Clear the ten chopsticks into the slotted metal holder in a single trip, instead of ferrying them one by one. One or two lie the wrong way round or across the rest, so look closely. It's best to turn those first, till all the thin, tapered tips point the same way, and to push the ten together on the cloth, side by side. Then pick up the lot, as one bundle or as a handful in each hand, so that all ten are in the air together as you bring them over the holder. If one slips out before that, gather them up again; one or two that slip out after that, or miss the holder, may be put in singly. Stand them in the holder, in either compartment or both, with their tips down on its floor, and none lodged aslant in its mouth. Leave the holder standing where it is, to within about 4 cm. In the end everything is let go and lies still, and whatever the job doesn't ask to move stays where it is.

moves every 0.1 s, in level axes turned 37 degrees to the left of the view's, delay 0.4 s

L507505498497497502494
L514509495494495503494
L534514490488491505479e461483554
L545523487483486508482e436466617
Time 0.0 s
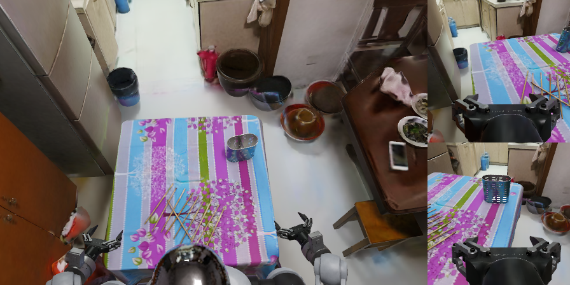C550 R567687374525559577595501468103e483643256 L422686466559560554567500426102e343634344

L555537474476483512469e456492660
L561550464469479517478e503540673
L564560457463477522467e555581670
L564570448458476528477e587573693
L565577443454477532468e605520737
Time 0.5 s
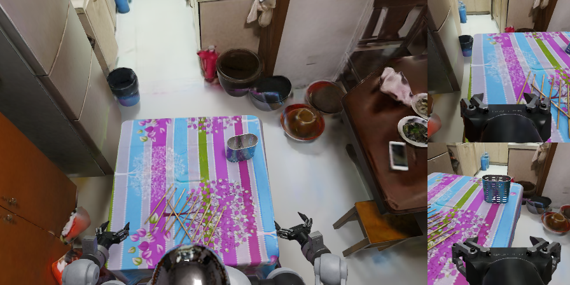C550 R567687374525559577595501468103e483643256 L433689467551567554577493437078e336635360

L560581438451479538478e626481743
L533586444456482543483e626464707
L508588458462482547493e621460661
L493582476471483545493e609464617
L495569493479484537500e594475575
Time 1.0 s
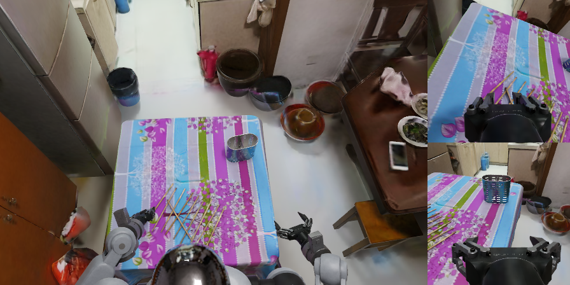C550 R567687374525559577595501468103e483643256 L468699461546580539587468463031e348652404

L501544507490489522500e562485538
L506523510497494508500
L502510502499498502500
L502502501e504497503
Le502496504
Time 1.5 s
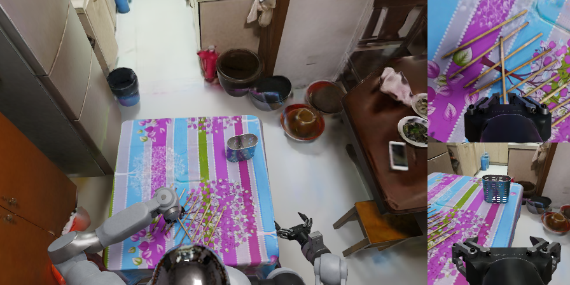C550 R567687374525559577595501468103e483643256 L482728444504600501600496491016e386649451

L500499502
hold
hold
L500502501
L501505501
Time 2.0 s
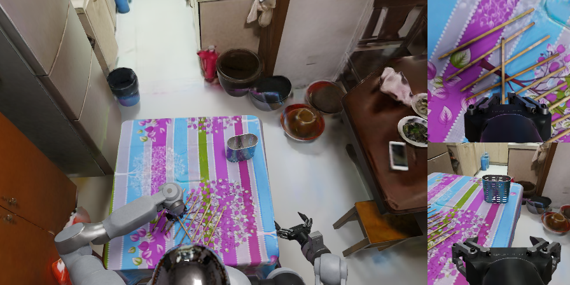C550 R567687374525559577595501468103e483643256 L483732446500600500600500494016e392647454

L500506501e504488510
L499507499e505485512
L498506504
L498506502
L500506501e505491507
L500507500500499501500e506489509
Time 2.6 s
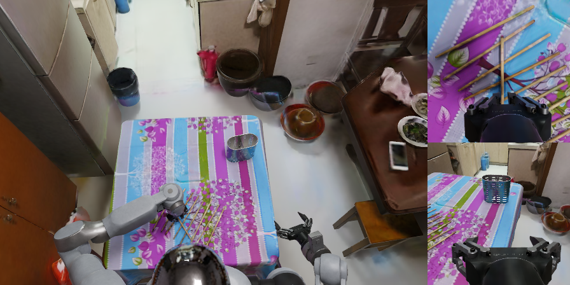C550 R567687374525559577595501468103e483643256 L483734445500600499600499494016e393645456

L498505503
L499505501
L501505500
L500505500e504493505
L500500500
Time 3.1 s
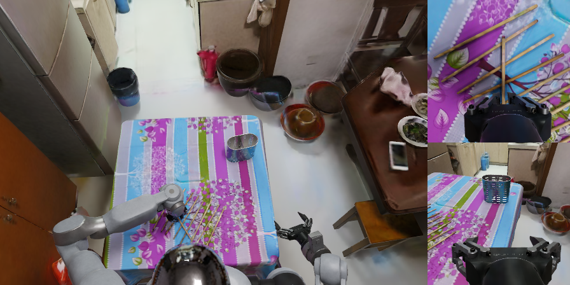C550 R567687374525559577595501468103e483643256 L483736446499600500600500495016e394641459

L500500500
hold
hold
L500501500500500500495
L500502500500500500495
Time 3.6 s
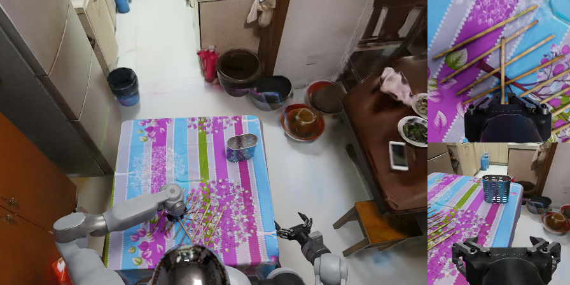C550 R567687374525559577595501468103e483643256 L483737446500600500600500495015e395639460

L500502500500500500492
L499501500500500500494
hold
hold
hold
hold
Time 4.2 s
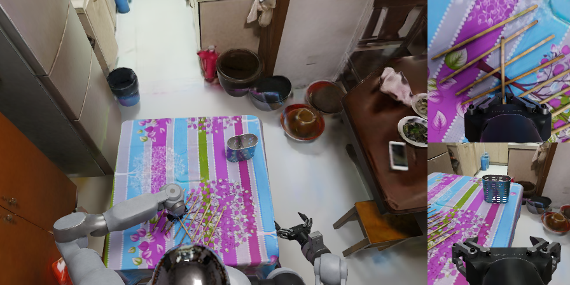C550 R567687374525559577595501468103e483643256 L484737446500600500600500495007e396639460

L500488500500500500507
L500475500
L503479501
L503491500e501493504
L500499499e501495503
L502498501
L501499501
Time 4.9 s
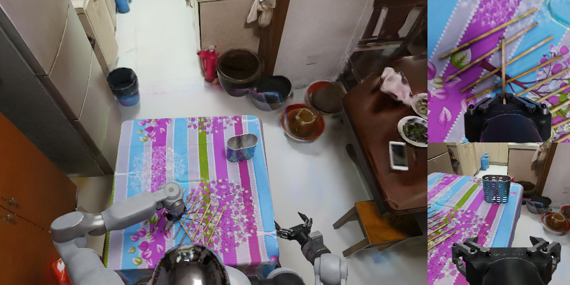C550 R567687374525559577595501468103e483643256 L483733446499600500600501495006e395637461

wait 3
L503499501500507500500
L504499501500514500500
L507498503500527500500
L508498503500539500500
L510498505500545500500
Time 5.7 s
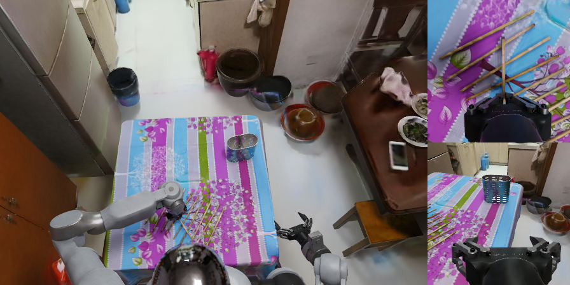C550 R567687374525559577595501468103e483643256 L483731446500600500600500493006e395635462

L509499504500548500500
L509507505501544500500
L508514504501539501500e558420524
L501515506501521502500e549436516
L494513513503507502500e527468505
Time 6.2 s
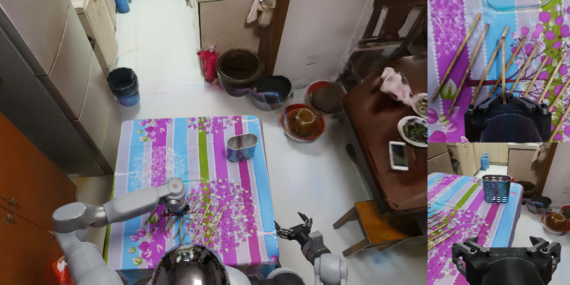C550 R567687374525559577595501468103e483643256 L487730447500600499575499434006e402629466

L494511508
L499507500
L501503501e509491500
L499502500e508491500
L499500502
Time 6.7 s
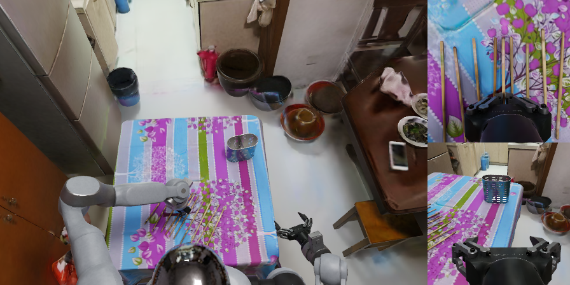C550 R567687374525559577595501468103e483643256 L490736448500600500541500409006e418609472

hold
hold
L499500500500500500514
L500499499500500500510
L500488499500500500506e509478501
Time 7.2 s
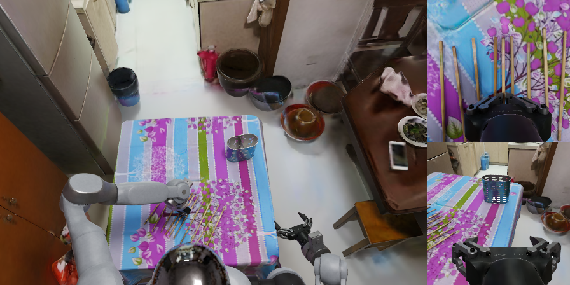C550 R567687374525559577595501468103e483643256 L490737448500600500541500409006e420607472

L499478499e510467502
L513476477
L523482452500502501500
L530497439499503500504
L529510446
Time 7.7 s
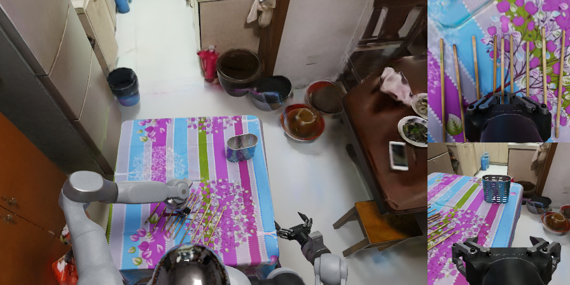C550 R567687374525559577595501468103e483643256 L489734448500600500542500409016e423604472

L517515459499501501505
L512511474
L506506493e503515497
L502503497e497511500
hold
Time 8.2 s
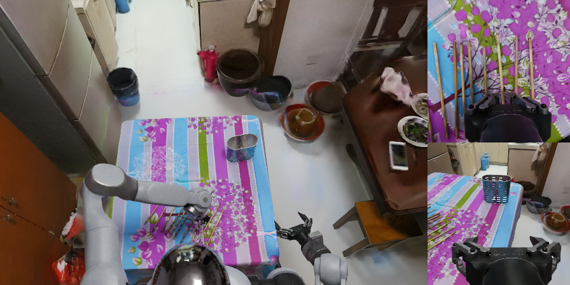C550 R567687374525559577595501468103e483643256 L501731425500600500540500408019e438602468

hold
hold
hold
L499503500
L499505500
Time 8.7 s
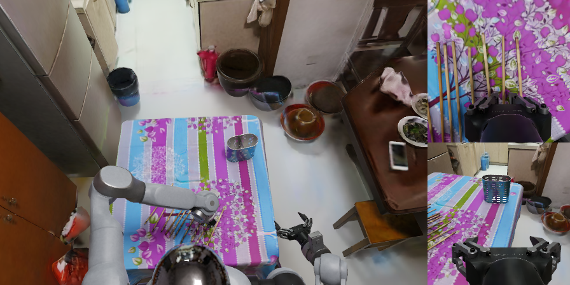C550 R567687374525559577595501468103e483643256 L504733421499600500540500408021e442607466

L499506500
L499507500
L499507499e496511499
L500507499e496511499
L500505499
L500504500
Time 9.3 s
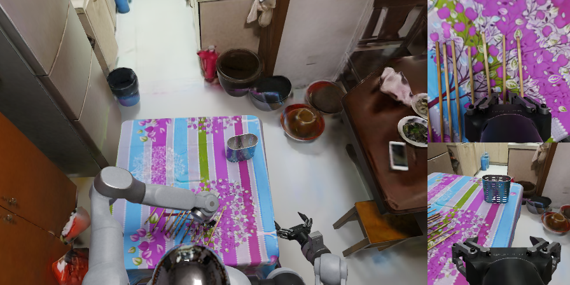C550 R567687374525559577595501468103e483643256 L503735421499600500540500408021e441609466

L500504499
L500500500
hold
L500499500
hold
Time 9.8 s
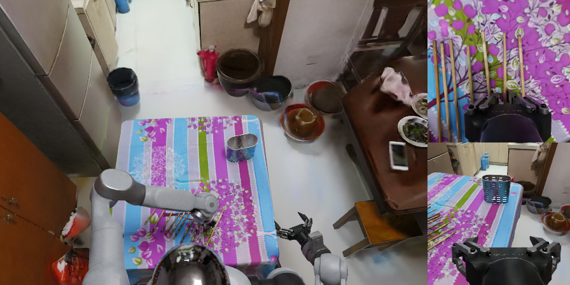C550 R567687374525559577595501468103e483643256 L503737421499600500540500408021e441612465

L500500500500500500493
L500501500500500500493
L500501500500500500487
L500501500500500500490
L500501499500500500495
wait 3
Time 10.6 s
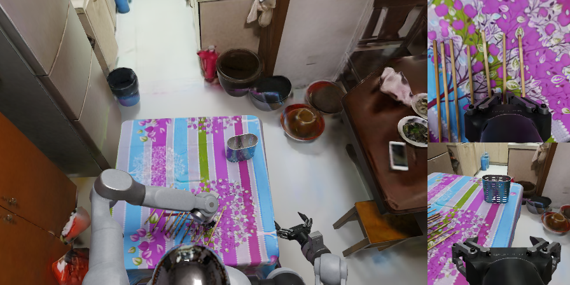C550 R567687374525559577595501468103e483643256 L503737421499600500540500408008e440612465

L500488500500500500507
L500475500
L502479501
L501492500e495500502
L498499499e496504501
hold
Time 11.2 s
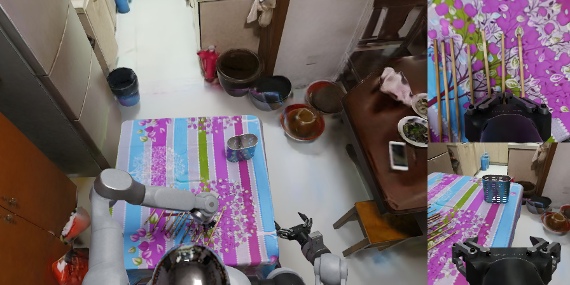C550 R567687374525559577595501468103e483643256 L503735421499600500540500408006e440611466

hold
hold
hold
hold
hold
